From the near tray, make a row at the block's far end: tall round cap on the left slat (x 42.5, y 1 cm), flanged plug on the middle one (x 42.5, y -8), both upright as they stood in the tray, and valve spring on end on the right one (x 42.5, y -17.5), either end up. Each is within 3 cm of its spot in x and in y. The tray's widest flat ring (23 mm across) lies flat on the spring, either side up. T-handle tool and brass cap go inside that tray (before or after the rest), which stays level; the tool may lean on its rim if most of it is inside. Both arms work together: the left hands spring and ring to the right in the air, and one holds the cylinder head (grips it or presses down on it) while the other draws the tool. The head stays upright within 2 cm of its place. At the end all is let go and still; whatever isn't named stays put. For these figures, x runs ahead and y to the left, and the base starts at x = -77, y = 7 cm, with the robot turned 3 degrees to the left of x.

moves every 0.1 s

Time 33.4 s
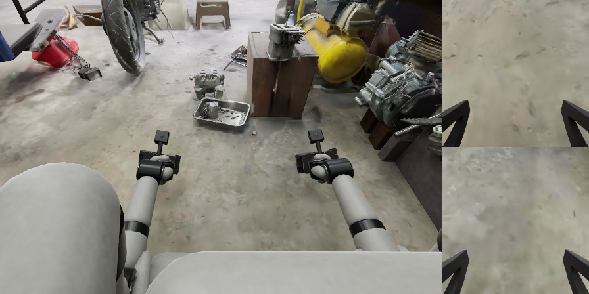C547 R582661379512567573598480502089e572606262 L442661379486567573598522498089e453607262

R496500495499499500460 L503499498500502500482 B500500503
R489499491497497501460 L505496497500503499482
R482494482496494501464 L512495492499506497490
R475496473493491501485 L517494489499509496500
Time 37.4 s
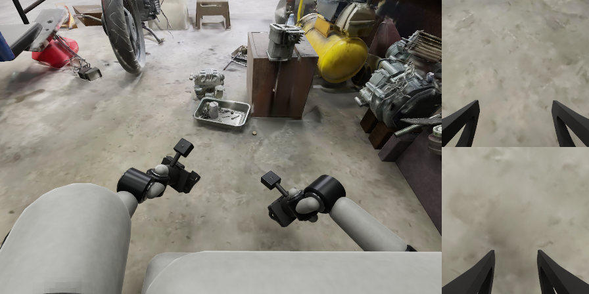C547 R540664326479594528580500560039e591600248 L473650355543570557579501439070e432600245

hold
B505500500
B510500500
B515499500
B518499500
B519499500
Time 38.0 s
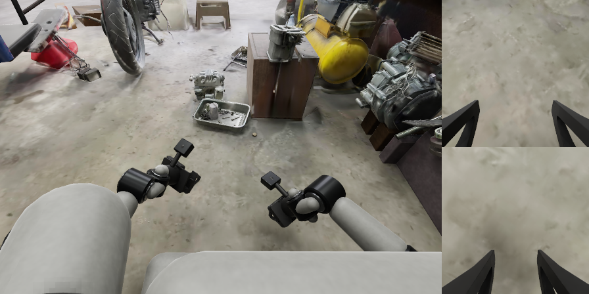C547 R542660329479594527579500561039e595596252 L475646358543570557580500440070e435596247

B519499500
B520499500
B520499500
B520499500
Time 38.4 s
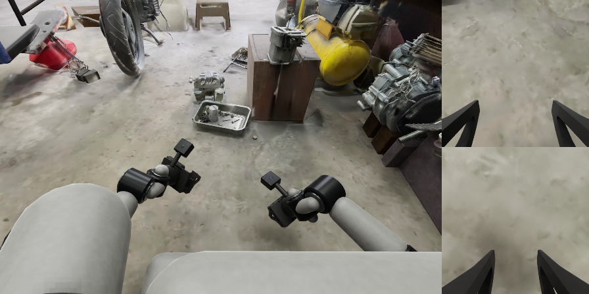C547 R543663332479594528579500561039e595599254 L477649360543570557580500440070e436599250

B520498500
B519498500
B519498500
B519498500
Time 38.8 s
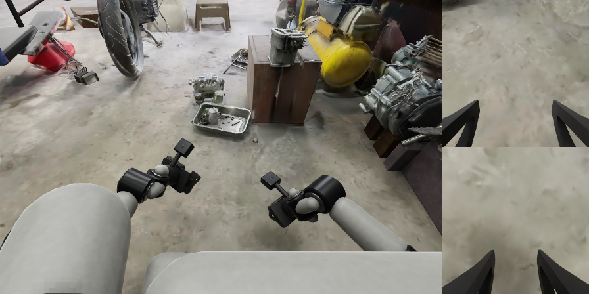C548 R545664327479594528580500560039e597600249 L479650356543570557579500439070e437600246

B520499500
B520499500
B520499500
B520498500
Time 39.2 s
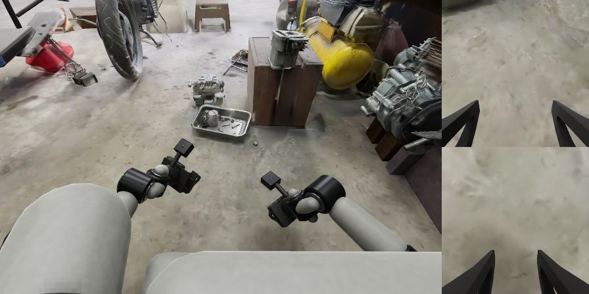C548 R539662328479594528580500560039e591597250 L473648357543570557580500439070e432598247

B520498500
B520498500
B520498500
B519499500
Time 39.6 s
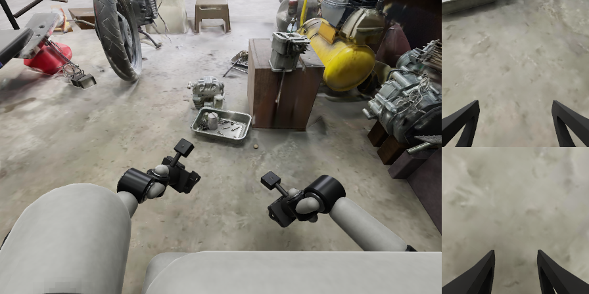C547 R544661330479594527579500561039e596596252 L477646358543570557580500440070e437596248

B519499500
B519499500
B520498500
B520498500
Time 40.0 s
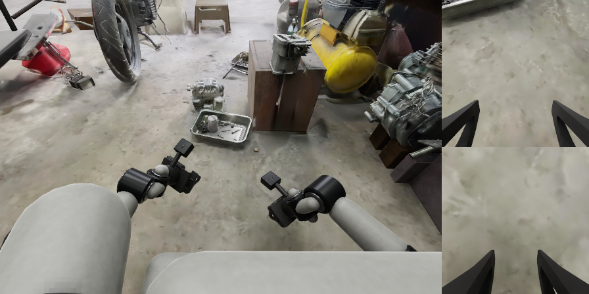C547 R542660330479594527579500561039e594596253 L475646359543570557580500440070e435596249

B520498500
B520498500
B519499500
B519499500
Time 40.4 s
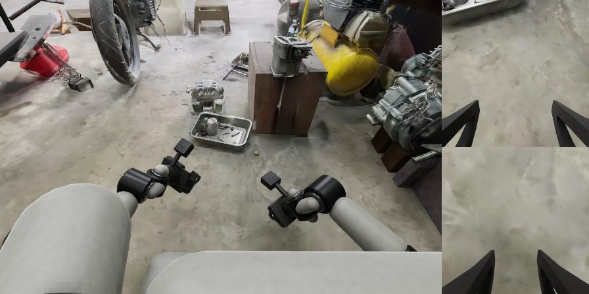C547 R543659327479594528580500561039e595595249 L477645355543570557580500440070e436595245

B519499500
B520498500
B520498500
B520498500
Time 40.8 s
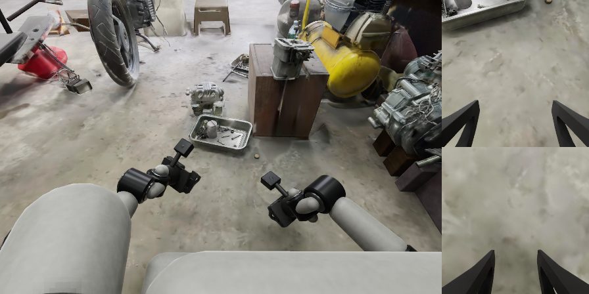C547 R539662329479594528580500560039e591597252 L473647358543570557579500439070e431598249

B520498500
B520499500
B520499500
B520499500
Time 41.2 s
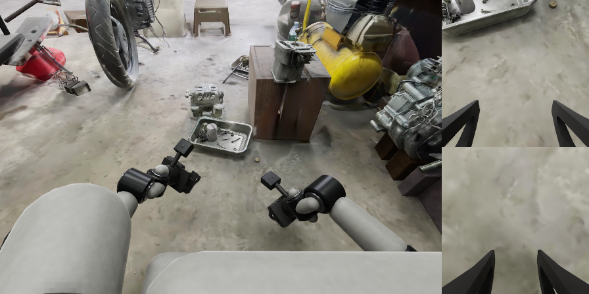C547 R540662332479594528580500561039e592597255 L474647361543570557580500440070e433598251

B519499500
B519498500
B519498500
B520498500
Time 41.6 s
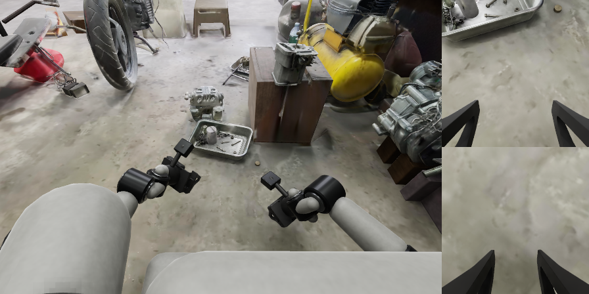C547 R542660329478594527579500561039e595596252 L475646357542570557580500440070e435596247

B520498500
B520498500
B520499500
B520499500
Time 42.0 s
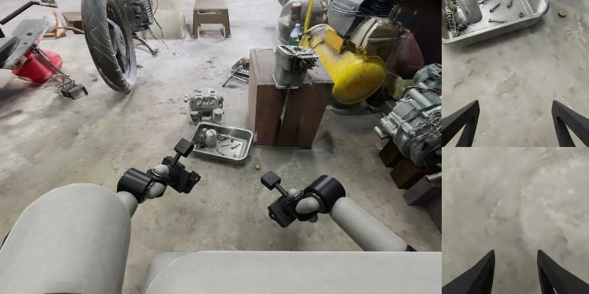C548 R547663323479594528580500560039e599598246 L481648352543570557580500439070e440599242

B519499500
B519499500
B519498500
B520498500
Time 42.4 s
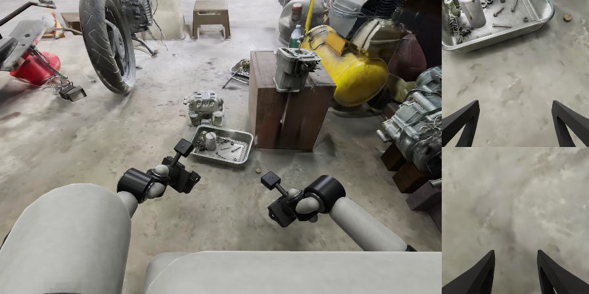C547 R540663328479594527579500561039e593598251 L474648357543570557580500440070e433598247

B520498500
B520498500
B520499500
B520499500
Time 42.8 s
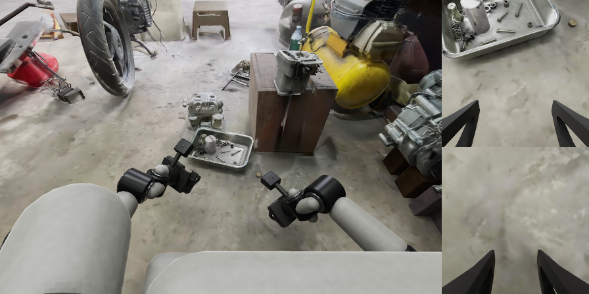C547 R540663333479594528580500560039e591599255 L474649362544570556579500439070e432599253

B520499500
B520498500
B519498500
B519498500
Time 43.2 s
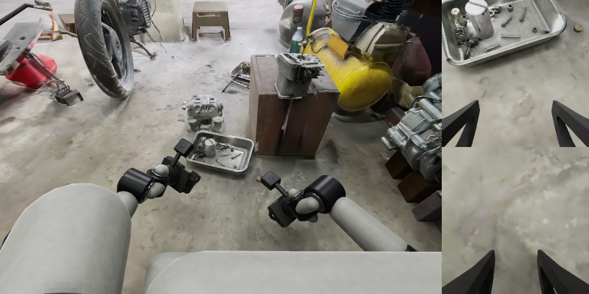C547 R542661331479594527579500561039e594596254 L475646359543570557580500440070e435596249

B519498500
B519499500
B520499500
B520499500
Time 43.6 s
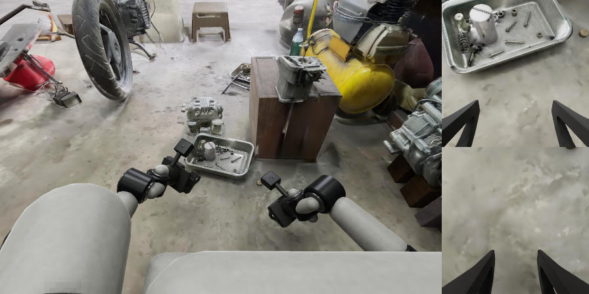C547 R540657329479594528580500560039e592592251 L474642357543570557580500439070e433592248

B520498500
B520498500
B520498500
B520498500
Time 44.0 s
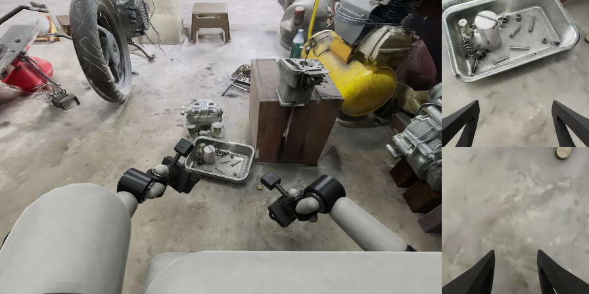C547 R541662333479594528580500560039e593597255 L475648362543570557580500439070e433598252

B520499500
B519499500
B519499500
B519498500
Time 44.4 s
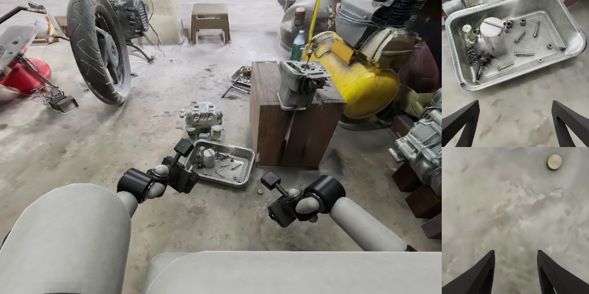C547 R539662328479594528580500560039e591597250 L473647356543570557580500439070e432598247

B520498500
B520498500
B520498500
B520499500
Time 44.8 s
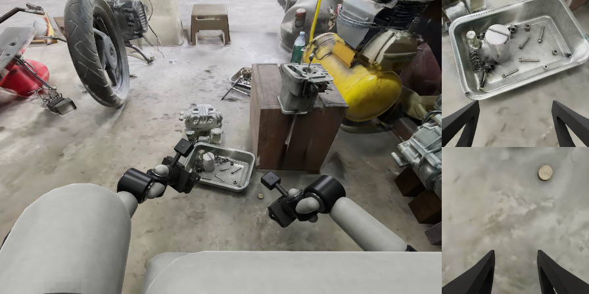C548 R542663328479594528580500561039e594599251 L475649357543570557580500440070e434599247

B519499500
B519499500
B519498500
B520498500
